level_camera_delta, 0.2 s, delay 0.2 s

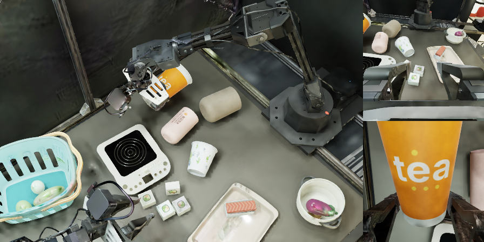R -88 1036 745, 5 99 13, 67 6 -74, 60. L -90 931 370, 76 35 54, 61 -10 -79, 43. Camera 1099, 0 84 54, 100 0 0

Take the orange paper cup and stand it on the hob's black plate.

R520428467486548503489 L528487540494493510499
